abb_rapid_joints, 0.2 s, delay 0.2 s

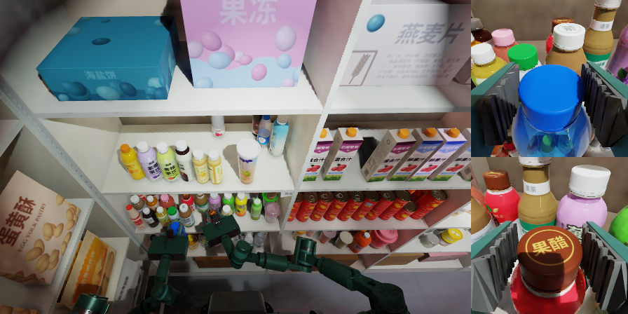R joints -50 104 29 -80 -29 71 60, 480 105 169, 86 37 -35, 40 -92 1, 42. L joints 84 90 -44 -121 52 81 -48, 415 274 181, 94 -2 -35, -2 -100 0, 42. Camera -43 4 1257, 62 -1 -78, -2 -100 0
T_ROB_R: MoveAbsJ [-50.1,103.6,29.0,-80.0,-29.4,71.3,60.3], vmax, fine, tool0;
T_ROB_R: g_MoveTo 42.3;
T_ROB_L: MoveAbsJ [84.1,90.2,-44.5,-120.7,52.0,80.8,-47.8], vmax, fine, tool0;
T_ROB_L: g_MoveTo 41.7;

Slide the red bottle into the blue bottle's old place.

T_ROB_R: MoveAbsJ [-45.6,104.0,31.3,-72.5,-23.1,60.3,57.1], vmax, fine, tool0;
T_ROB_R: g_MoveTo 15.3;
T_ROB_L: g_MoveTo 15.5;
